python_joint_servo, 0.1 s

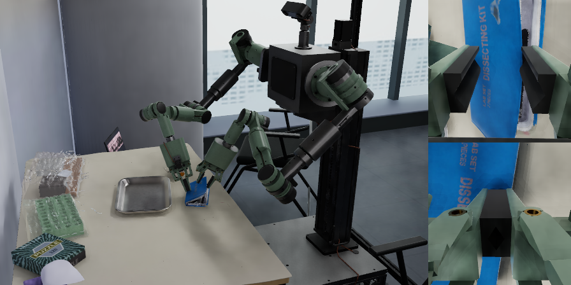R joints 149 -99 -93 -52 37 104 -40, 446 16 37, -20 42 -89, 93 -20 -30, 0. L joints 41 86 -21 -112 -27 92 15, 381 36 60, 35 -33 -88, -82 35 -46, 32. Camera 943 1675 858, -32 -88 -34, -94 35 0
right.servo_j([2.607, -1.731, -1.631, -0.903, 0.643, 1.822, -0.707])
right.gripper.move(0.000)
left.servo_j([0.708, 1.509, -0.366, -1.956, -0.464, 1.606, 0.256])
left.gripper.move(0.032)

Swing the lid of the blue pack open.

right.servo_j([2.587, -1.725, -1.621, -0.947, 0.633, 1.818, -0.640])
left.servo_j([0.783, 1.485, -0.268, -2.032, -0.245, 1.587, 0.207])
left.gripper.move(0.044)
